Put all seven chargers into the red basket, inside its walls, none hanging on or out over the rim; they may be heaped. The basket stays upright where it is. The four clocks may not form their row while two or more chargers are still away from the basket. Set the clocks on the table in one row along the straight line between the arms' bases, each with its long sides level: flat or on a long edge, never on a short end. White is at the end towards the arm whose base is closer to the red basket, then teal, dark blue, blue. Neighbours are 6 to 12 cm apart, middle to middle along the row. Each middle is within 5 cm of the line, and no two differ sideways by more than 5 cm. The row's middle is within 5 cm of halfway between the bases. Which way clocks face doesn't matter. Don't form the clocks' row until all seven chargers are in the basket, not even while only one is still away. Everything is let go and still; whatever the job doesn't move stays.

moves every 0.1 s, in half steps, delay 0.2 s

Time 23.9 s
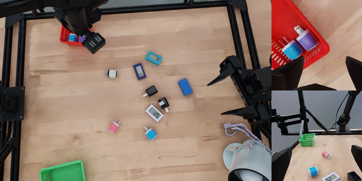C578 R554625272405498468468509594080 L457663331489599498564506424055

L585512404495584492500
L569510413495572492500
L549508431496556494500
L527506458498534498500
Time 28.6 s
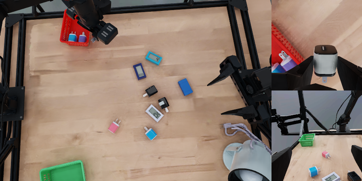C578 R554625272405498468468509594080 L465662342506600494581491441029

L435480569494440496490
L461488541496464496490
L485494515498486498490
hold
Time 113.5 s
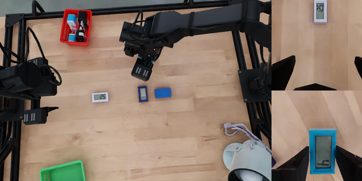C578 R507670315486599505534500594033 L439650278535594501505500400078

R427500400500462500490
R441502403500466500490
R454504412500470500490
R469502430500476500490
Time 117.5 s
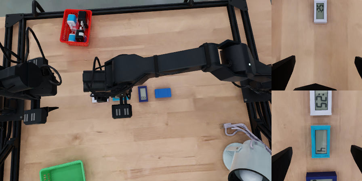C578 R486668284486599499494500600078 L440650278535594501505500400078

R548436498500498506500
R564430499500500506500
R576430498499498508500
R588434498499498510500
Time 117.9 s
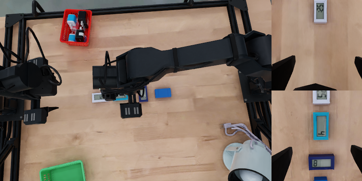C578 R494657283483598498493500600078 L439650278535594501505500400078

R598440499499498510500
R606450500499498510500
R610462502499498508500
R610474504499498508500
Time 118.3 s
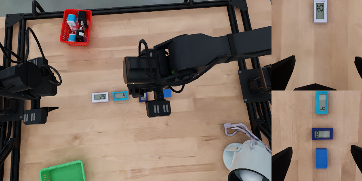C578 R512643283476597497491501600078 L439650278535594501505500400078

R606488504499500508500
R598498503499500508500
R588506504499498508500
R576512504499498508500
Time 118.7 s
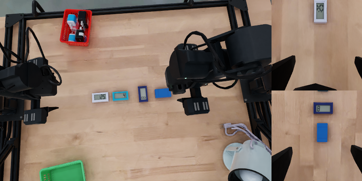C578 R533638283470595497490500600079 L439650278535594501505500400078

R560514504500498506500
R544514503
R526508502500500502500
R512504501
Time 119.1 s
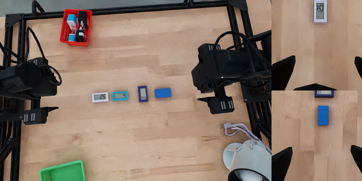C578 R547640284466594496490500599079 L439650278535594501505500400078

hold
hold
hold
hold
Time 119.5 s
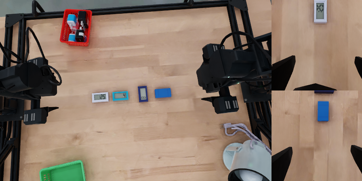C578 R550641285465594496490500599079 L439650278535594501505500400078

hold
hold
hold
hold
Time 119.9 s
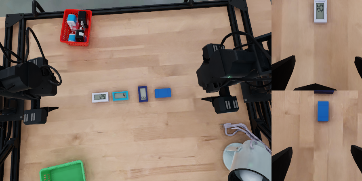C578 R550641285465594496490500599079 L439650278535594501505500400078

hold
hold
hold
hold
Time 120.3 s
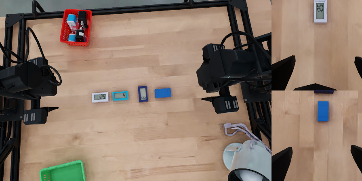C578 R550641285465594496490500599079 L439650278535594501505500400078

hold
hold
hold
hold
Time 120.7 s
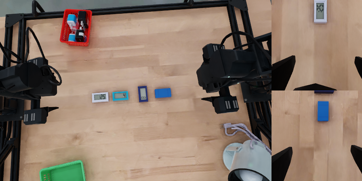C578 R550641285465594496490500599079 L439650278535594501505500400078

done
